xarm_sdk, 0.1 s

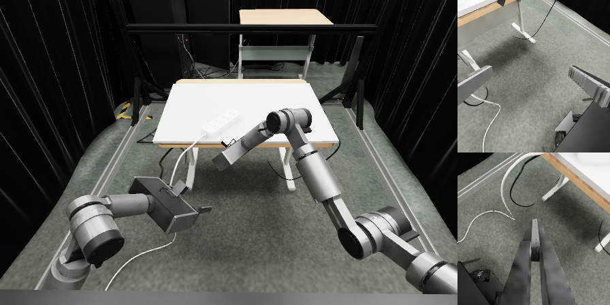R 652 31 76, 39 43 -82, 74 -68 -1, 0. L 492 100 83, 53 -47 -71, -66 -75 0, 92. Base. Head 0 45. Camera 142 0 626, 71 1 -71, 1 -100 -1
right.set_servo_cartesian([652.1, 31.3, 75.9, -179.6, -35.0, 47.1])
right.set_gripper_position(0)
left.set_servo_cartesian([492.1, 100.0, 83.5, 180.0, -45.0, -41.7])
left.set_gripper_position(850)
base.move(0.0, 0.0, 0.0)
head.move(0.0, 44.9)

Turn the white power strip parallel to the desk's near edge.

right.set_servo_cartesian([652.1, 31.0, 75.7, -179.6, -35.0, 47.0])
left.set_servo_cartesian([492.2, 100.2, 83.5, 180.0, -45.0, -41.6])
base.move(9.7, -0.4, 0.1)
